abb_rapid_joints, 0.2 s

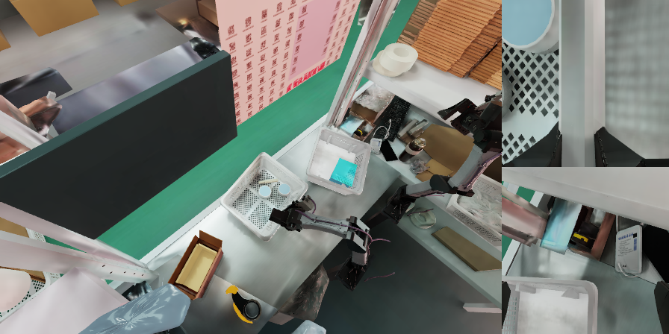R joints -57 74 139 -87 -1 27, 130 -394 498, 52 -77 -38, -83 -35 -43, 87. L joints 22 112 88 -61 55 114, 416 263 120, 35 -75 -57, -90 -10 -41, 12. Camera 255 707 1260, 36 -36 -86, -71 -70 -1
T_ROB_R: MoveAbsJ [-57.0,74.0,138.9,-87.3,-1.1,27.1], vmax, fine, tool0;
T_ROB_R: g_MoveTo 87.0;
T_ROB_L: MoveAbsJ [21.6,112.3,87.8,-60.6,55.2,114.2], vmax, fine, tool0;
T_ROB_L: g_MoveTo 11.7;

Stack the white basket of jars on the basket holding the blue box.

T_ROB_L: MoveAbsJ [21.6,103.1,89.2,-63.9,56.9,112.7], vmax, fine, tool0;
T_ROB_L: g_MoveTo 0.0;
